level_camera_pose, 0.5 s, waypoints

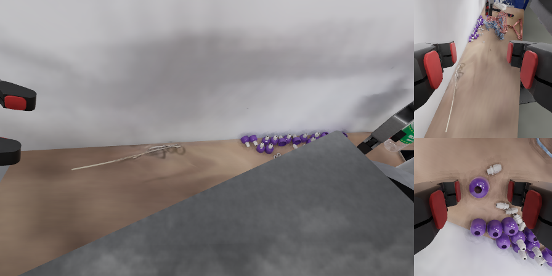R 659 760 419, 0 100 -1, -86 -1 -52, 104. L -346 282 219, 77 60 20, 26 -1 -97, 106. Base. Head -25 55. Camera 778, -1 84 55, 100 1 0
R665690355500600499414499448104 L414571305577560520526499403106 B500500500 E500500

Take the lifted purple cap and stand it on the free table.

R667690355500600500414500448039 L414571305577560520526500403106
